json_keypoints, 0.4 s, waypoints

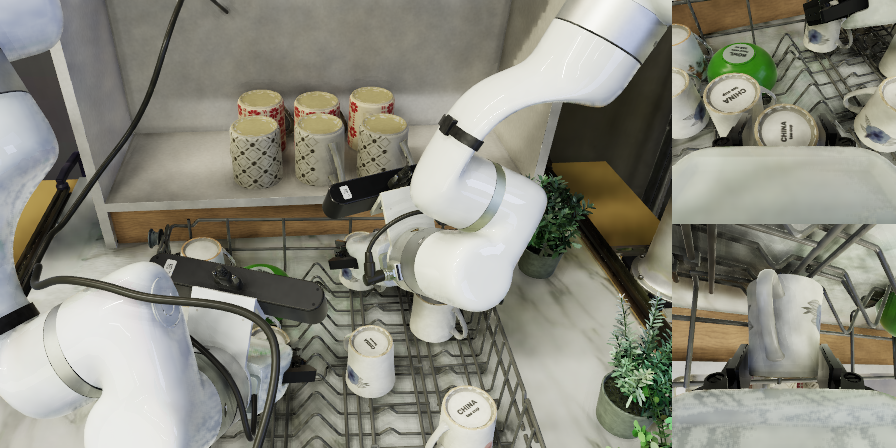R 33 -51 77, 81 29 -50, -34 94 -1, 55. L -148 82 74, 77 -27 -57, -34 -94 -1, 57. Camera -619 48 601, 80 -8 -59, -9 -100 1
{"right": {"points": [-64.4, -85.9, 137.3, 46.2, -86.3, 77.5, 20.6, -16.2, 76.4]}, "left": {"points": [-240.6, 114.8, 142.6, -160.9, 45.6, 73.8, -134.7, 118.2, 74.4]}}

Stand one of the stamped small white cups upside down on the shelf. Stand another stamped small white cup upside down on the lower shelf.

{"right": {"points": [-65.4, -84.5, 232.5, 42.3, -77.5, 172.2, 22.0, -21.1, 172.2]}, "left": {"points": [-225.5, 118.4, 218.8, -143.5, 56.7, 149.8, -123.2, 112.9, 149.6]}}
